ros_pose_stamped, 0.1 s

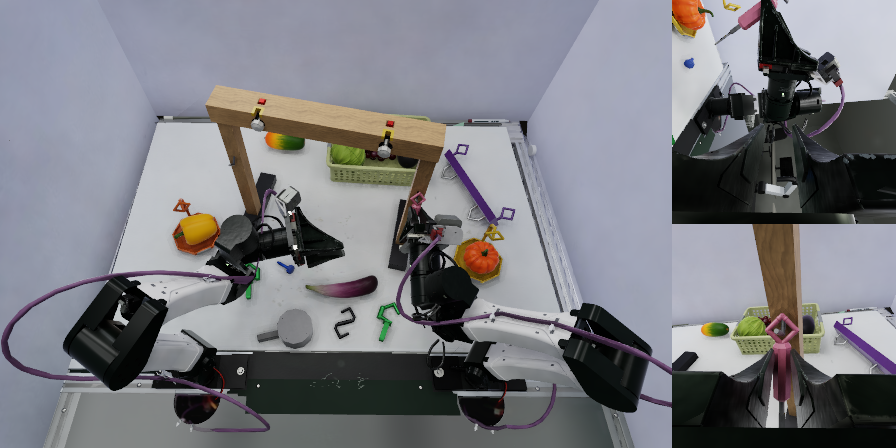R 275 -153 241, 98 -1 21, 1 -99 -11, 18. L 192 10 239, 20 -98 9, -5 8 100, 30. Camera -172 21 944, 51 -1 -86, 0 -100 1
right_pose: {position: {x: 0.2745, y: -0.1535, z: 0.2408}, orientation: {x: -0.626, y: 0.041, z: -0.778, w: 0.040}}
right_gripper: {position: 0.0178}
left_pose: {position: {x: 0.1922, y: 0.0103, z: 0.2385}, orientation: {x: 0.674, y: 0.058, z: 0.084, w: 0.732}}
left_gripper: {position: 0.0296}

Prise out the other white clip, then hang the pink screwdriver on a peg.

right_pose: {position: {x: 0.2834, y: -0.1511, z: 0.2341}, orientation: {x: -0.621, y: 0.048, z: -0.780, w: 0.056}}
right_gripper: {position: 0.0131}
left_pose: {position: {x: 0.1923, y: 0.0103, z: 0.2384}, orientation: {x: 0.674, y: 0.059, z: 0.085, w: 0.732}}
left_gripper: {position: 0.0293}
